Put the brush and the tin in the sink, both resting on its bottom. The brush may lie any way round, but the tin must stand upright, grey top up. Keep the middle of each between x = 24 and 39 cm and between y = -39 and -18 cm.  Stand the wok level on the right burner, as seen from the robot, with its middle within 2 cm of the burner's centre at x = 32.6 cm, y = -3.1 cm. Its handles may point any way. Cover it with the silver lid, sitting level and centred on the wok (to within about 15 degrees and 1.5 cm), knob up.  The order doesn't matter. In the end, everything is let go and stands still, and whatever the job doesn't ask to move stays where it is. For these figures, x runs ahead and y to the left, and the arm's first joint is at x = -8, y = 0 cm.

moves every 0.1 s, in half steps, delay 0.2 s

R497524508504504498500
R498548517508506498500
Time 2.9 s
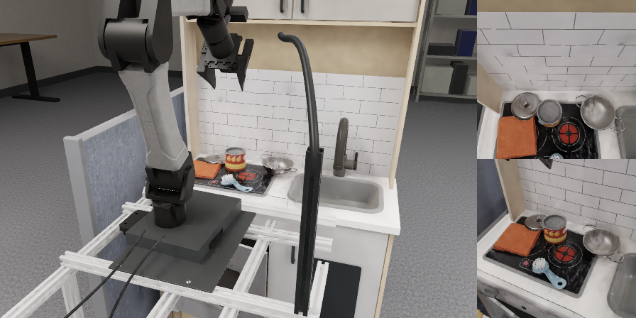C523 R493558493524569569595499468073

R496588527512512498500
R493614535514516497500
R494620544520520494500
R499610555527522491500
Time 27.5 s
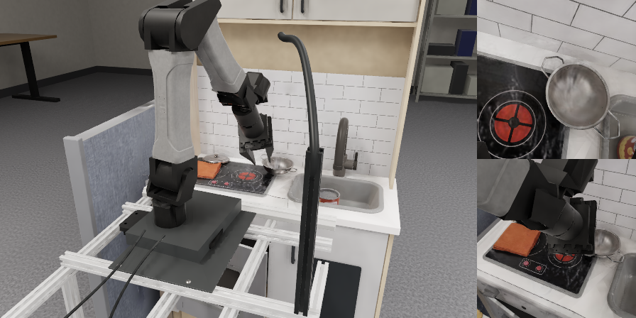C523 R515609495526575561596475489040

R515556537470464477500
R522578502474476484500
R525586492479486491500
R528576497487494493500
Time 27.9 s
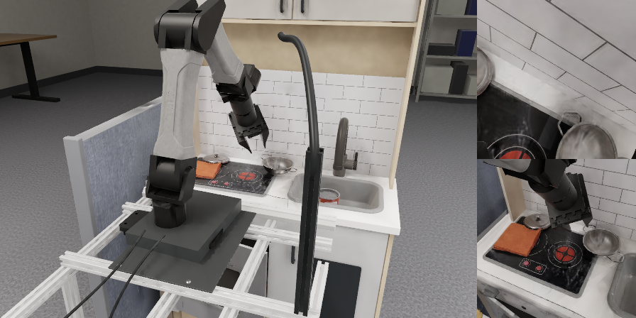C523 R513609511521577560593465513040

R532566501495498494500
R526548502
R518536500
R512528496
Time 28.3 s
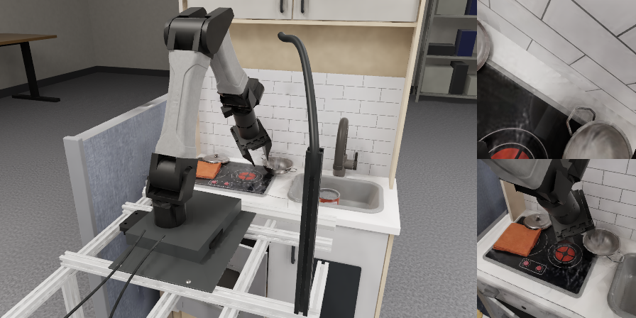C523 R516618510521580556591463519040

R509528495
R507530492493502499500
R506530490493502499500
R506528490494502501500
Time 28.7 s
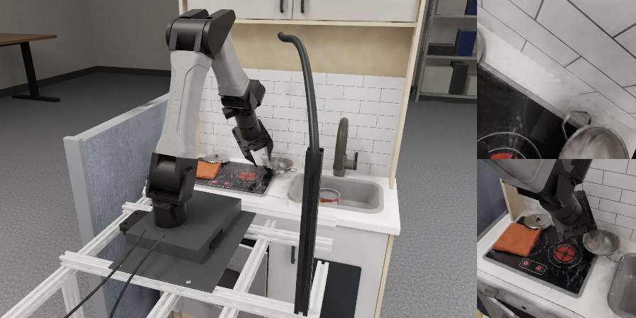C523 R517618511522579557590462519040

R505516493
R505506497
hold
hold
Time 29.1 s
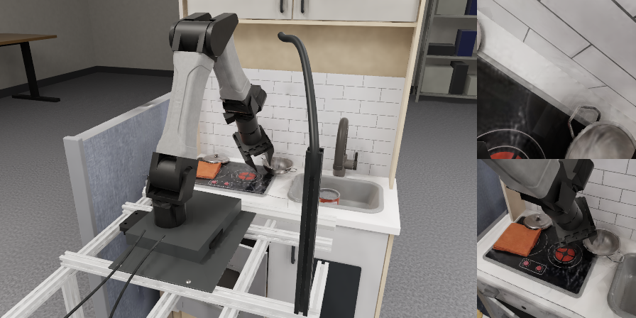C523 R517622510521581555591463519040

hold
hold
R500500500498500501460
R500500500498500501460
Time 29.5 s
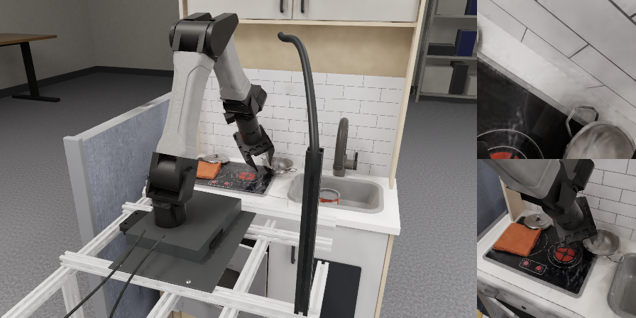C523 R518622510522580555591463519040

R498500501500500500474
R498498501500500500495
hold
hold
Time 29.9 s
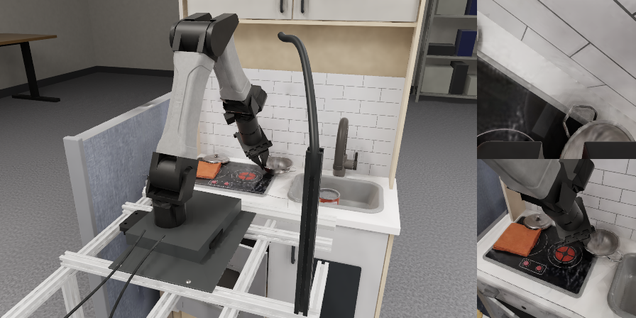C523 R518622510522581555591463519004

hold
R498474501
R497450499
R474428493502502499496
R452408491504506498496
R424414488507510496496
R395442480507514496496
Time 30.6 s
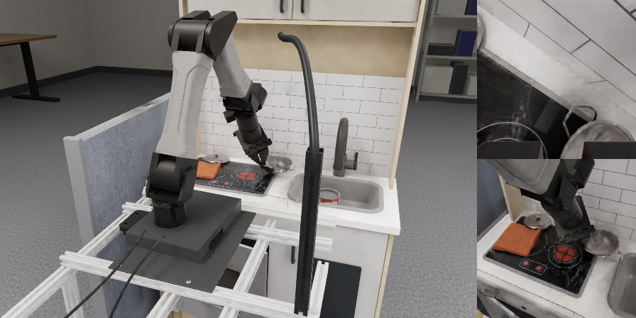C523 R517619508522582553591464519004

R389498468503516501496
R402538459499520503496
R444548471501520502496
R478538489508518498496
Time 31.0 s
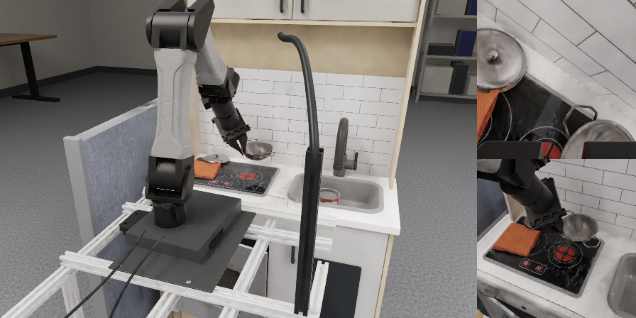C523 R501611507524580555591461517004

R500532509512514496496
R505536513512510496496
R505526509510508497496
R501512506508504498496
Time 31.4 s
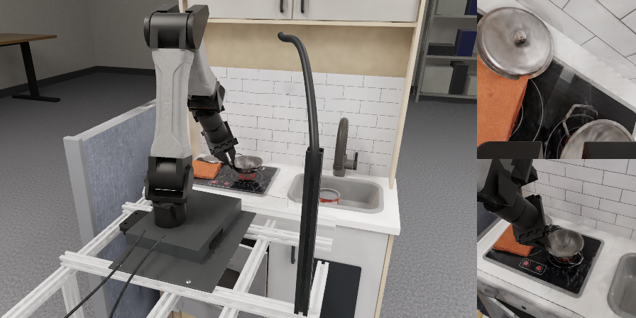C523 R495619503528581551591461512004

R500498509508504498496
R499496507506502499496
R497498504
R497500504
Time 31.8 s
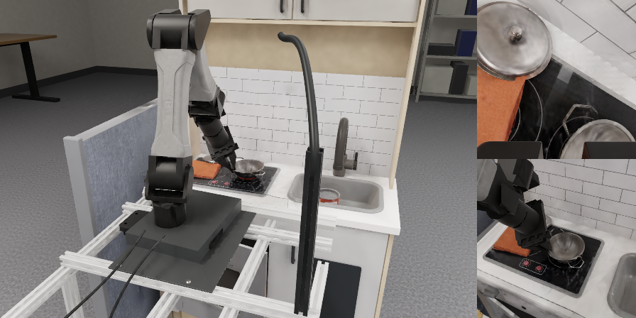C523 R496622504529580552591460510004

R496500502504502500522
R497500499503500501522
R497500499501500502520
hold
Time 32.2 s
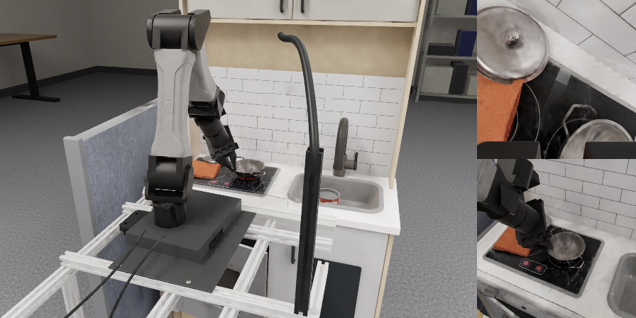C523 R496622505530579554591460508016

hold
hold
hold
hold
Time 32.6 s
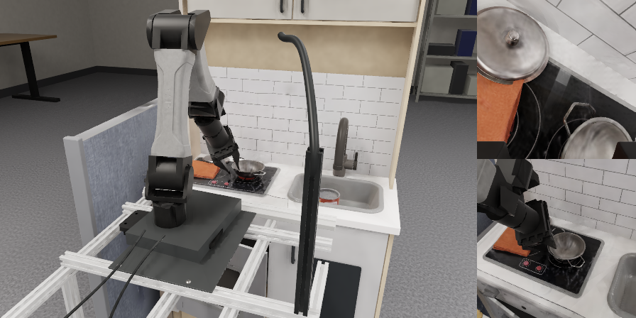C523 R496622505530579554591460508027

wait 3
R487476498
R478452496499502503500
R464430514506508515500
R460414536513514525500
R459418578521516536500
R454432598525516543500
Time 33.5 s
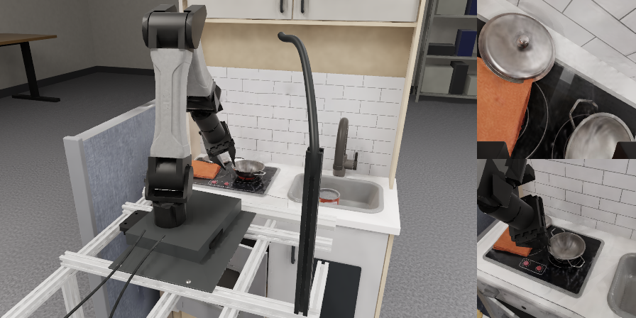C523 R493616505528580553593463507027

R450462612528514544516
R451496618527512542516
R455532600522514538509
R461542590522518534500
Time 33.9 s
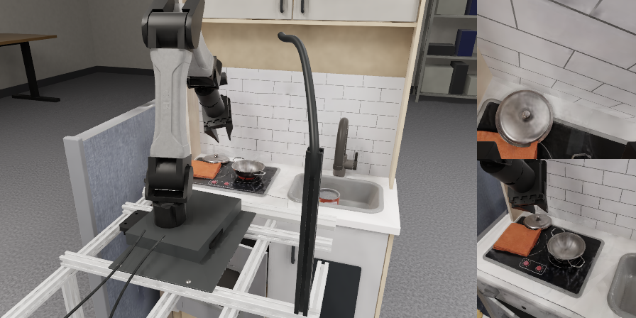C523 R488603522519574565598480494039

R474540568519518524500
R487534552519516515500
R493532539515510508500
R498536530513506504500
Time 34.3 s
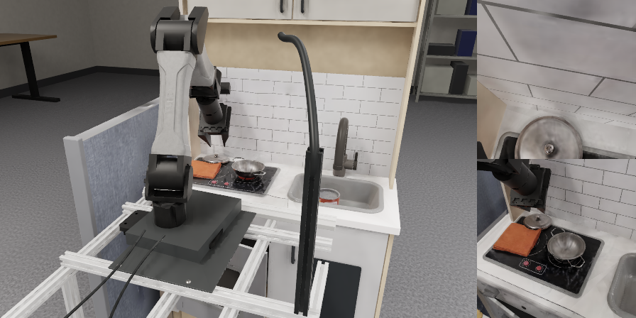C523 R483612531514573567599496485042

R499548521507502501500
R498556510
R498546505
R497528504
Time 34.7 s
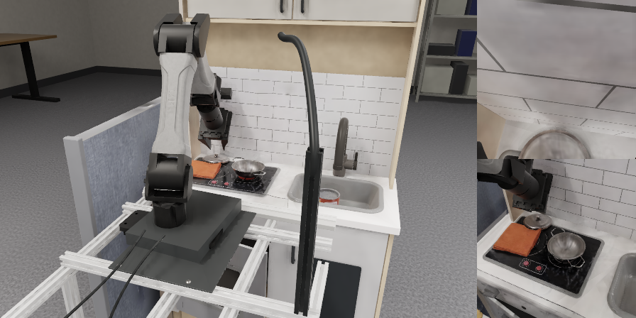C523 R482617535514570570598499481042

R499512507
R499508507
R498510505
R497512504
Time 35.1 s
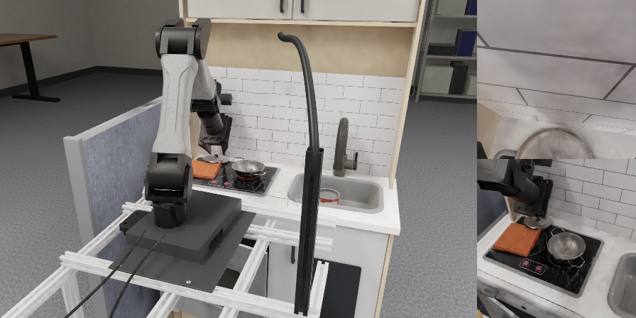C523 R482620535514570570598499481042

R498512501
R497512499
R499508498
hold
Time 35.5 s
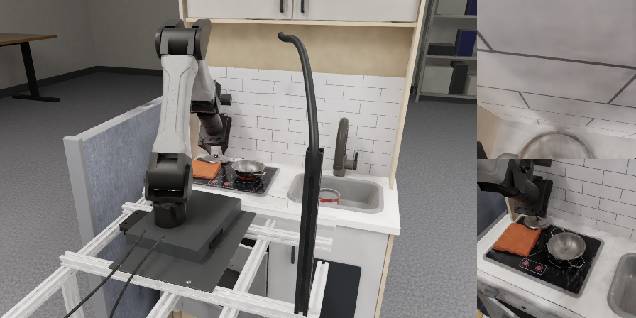C523 R482620536514569571598499482042

hold
hold
R501500497500500500460
R501500497500500500460
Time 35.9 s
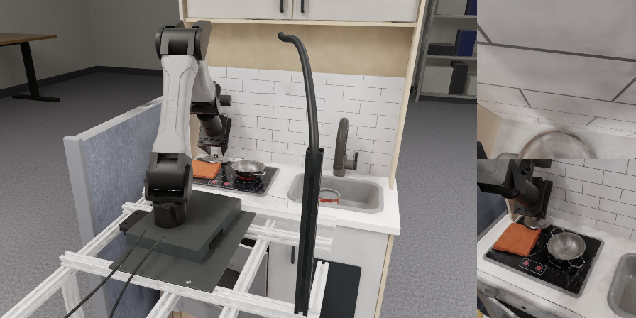C523 R482621536514569571598499482042

R501500497500500500472
R502498499500500500490
R502500499500500500490
R502500499500500500490
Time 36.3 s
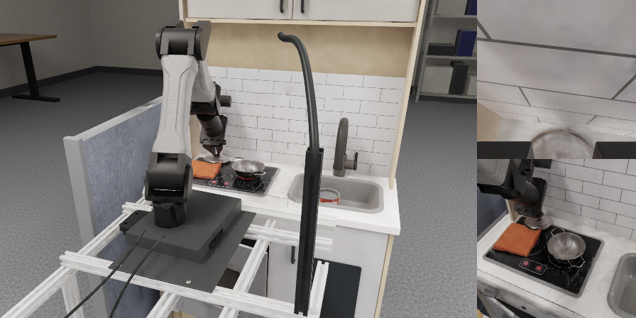C523 R482621536514569571598499482010

R498476492
R495452482
R503426453505500497490
R511400431510500497490
R540396421515500494490
R566406423517498493490
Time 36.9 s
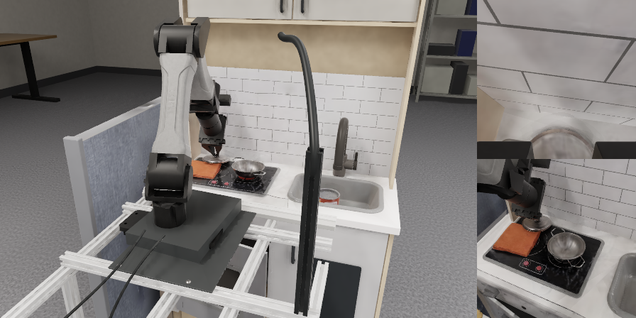C523 R481618531513570570598499482010

R600436423514500493490
R613460423512500494490
R602478436512498494490
R587486450516494492490
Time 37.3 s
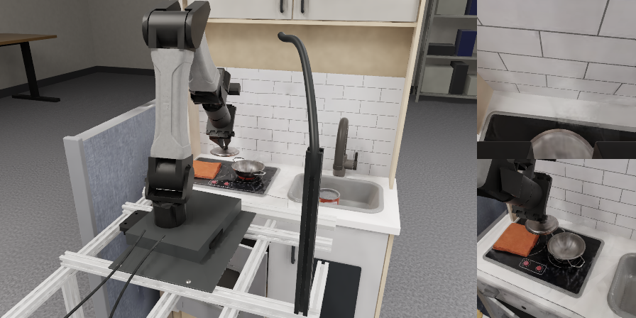C523 R489608518516566573598499479010

R553492477518488491490
R532498497518486491490
R515502515518486491490
R509512522516488492490
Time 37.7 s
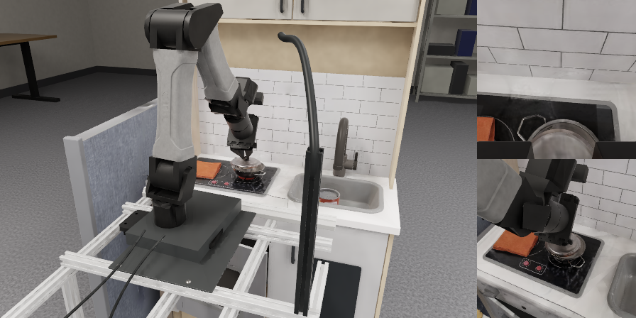C523 R505612504519565573597499476010

R506510520511492494490
R507498514509494495490
R506494508505496497490
R505494506
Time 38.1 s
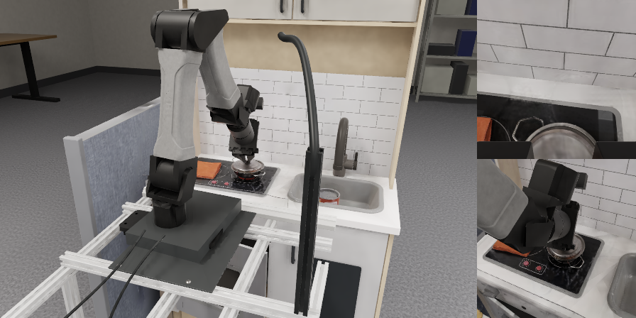C523 R505614506517561577598498480010

R506494503
R506494503
R506494503
R506494503
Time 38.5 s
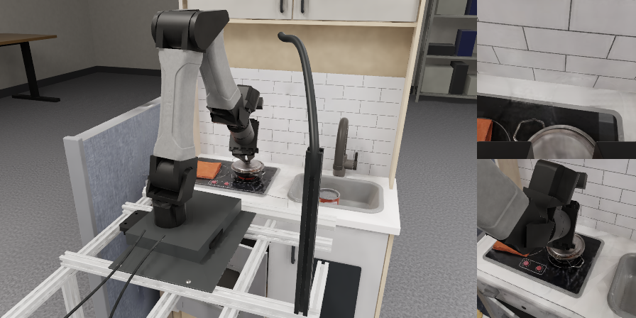C523 R505614507516560578598498481010

R504496503
R504496503
R504496503
R504498503
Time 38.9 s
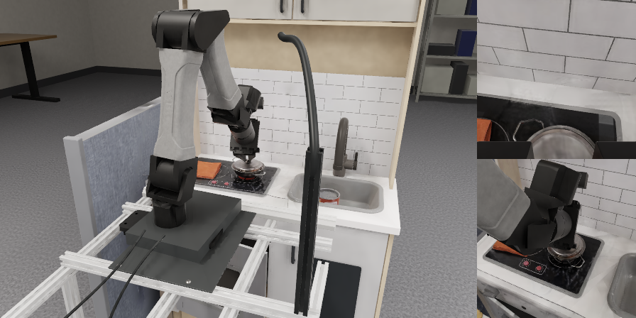C523 R506614507516560579598498482010

R502498504
R501498502
R501496502
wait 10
R501498502502502499522
R501498502500502500522
R501498502499500498521
hold
hold
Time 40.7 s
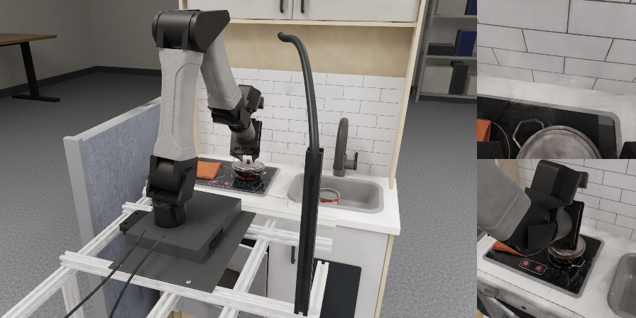C523 R506614507516559579598498482032

R498502496
R498504496
R498504496
R500480496
R500456496
R494432488495506503500
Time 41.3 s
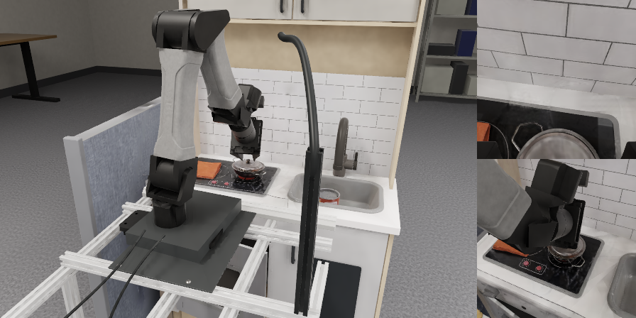C523 R506613507516559579598497482032

R488418481488510504500
R471426452480516508528
R451446424469520514528
R442476406463520519517
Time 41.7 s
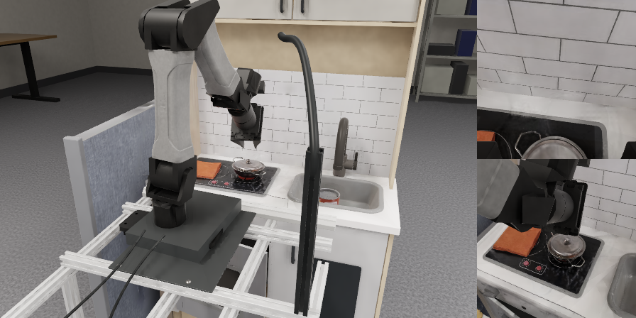C523 R507601507520559579598496479037

R445496403461520520500
R461514426468516517500
R476522449477512512500
R485520472486508507500
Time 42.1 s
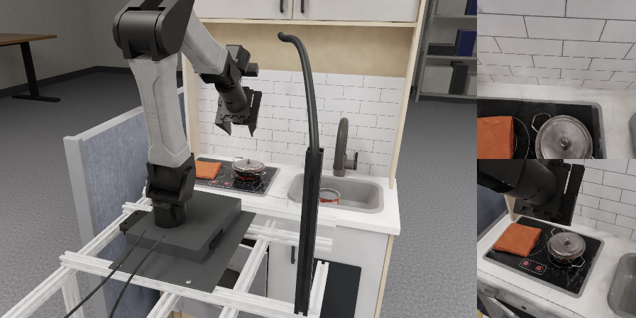C523 R501592499522566572596497473060

R492512484491504505500
R491508491496502505500
R492506493
R494502497
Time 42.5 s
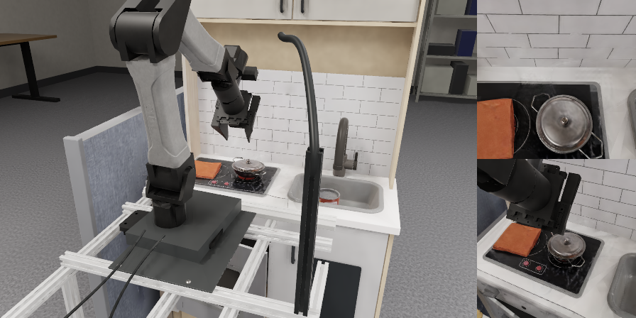C523 R499593493523573565595498468060

R495502498
R496500500
hold
hold
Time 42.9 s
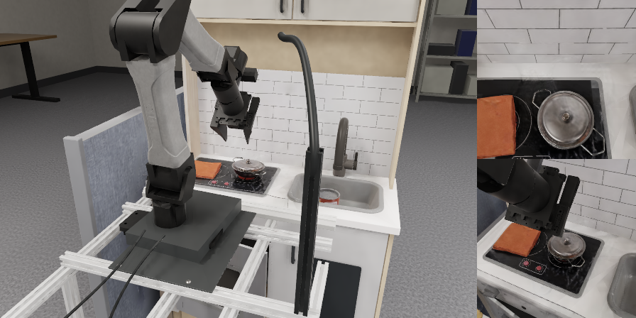C523 R498594493522574564595499468060

hold
hold
hold
hold
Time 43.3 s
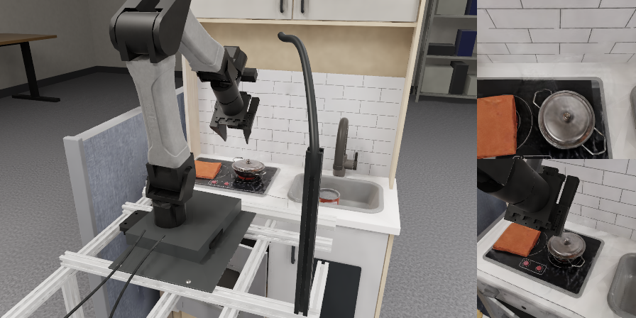C523 R498594493522574564595500468060

hold
hold
hold
hold
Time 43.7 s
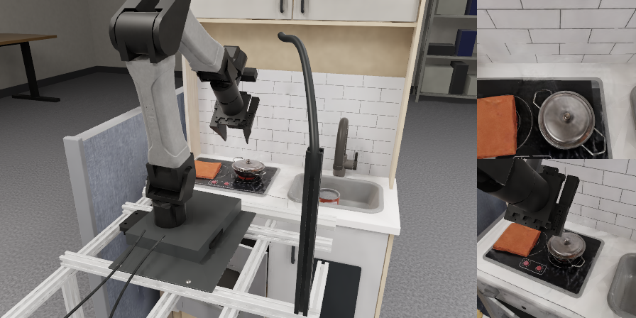C523 R498594493522574564595500468060

hold
hold
hold
hold
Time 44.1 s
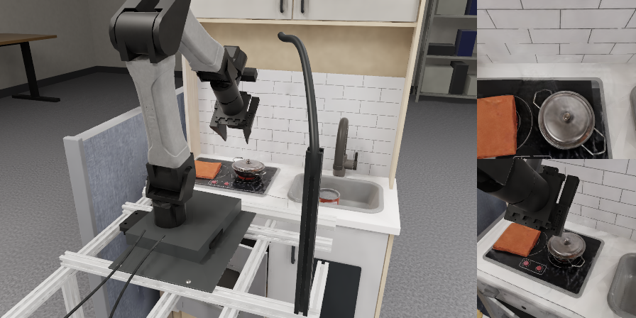C523 R498594493522574564595500468060

done
